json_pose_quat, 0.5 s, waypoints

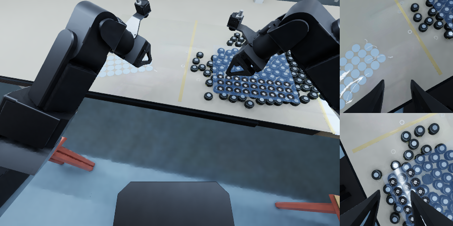R 552 -164 106, 26 34 -90, 80 -60 0, 47. L 581 100 118, 44 -35 -82, -63 -78 -1, 40. Base. Camera 217 24 422, 50 0 -87, 0 -100 0
{"right": {"position": [0.552, -0.164, 0.106], "rotation": [0.098, -0.873, -0.436, -0.195], "gripper": 0.047}, "left": {"position": [0.581, 0.100, 0.118], "rotation": [0.097, 0.900, -0.320, 0.281], "gripper": 0.040}, "base": [0.000, 0.000, 0.000]}

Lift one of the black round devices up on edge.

{"right": {"rotation": [0.097, -0.871, -0.438, -0.200], "gripper": 0.048}, "left": {"rotation": [0.099, 0.900, -0.319, 0.280]}, "base": [0.025, -0.007, 0.010]}
